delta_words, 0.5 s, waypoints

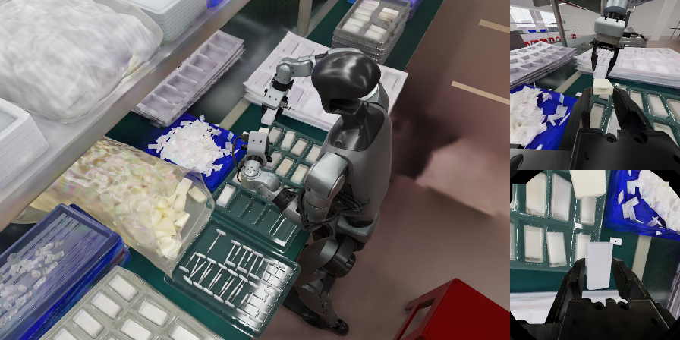R 49 980 960, -28 92 -26, -90 -16 40, 37. L 20 945 833, 19 14 97, 98 4 -20, 28. Camera 1070, 0 80 60, 100 0 0

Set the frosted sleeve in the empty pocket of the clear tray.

R right 1 up 15 near 22 tipnear 2 ccw 5 tipleft 3 close 37 L right 0 tipaway 0 close 28
